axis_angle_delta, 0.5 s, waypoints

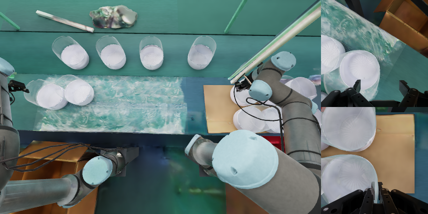R 424 -458 137, 0 0 -100, 0 100 0, 10. L 374 776 197, 1 0 -100, -50 87 0, 88. Camera 140 8 910, 23 0 -97, 0 -100 0

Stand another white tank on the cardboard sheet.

right position: 0.0 0.0 -0.5; rotation: 0.43 0.55 0.71 0.1; gripper: 0.0
left position: 0.0 0.1 -0.1; rotation: -0.62 0.66 0.43 0.2
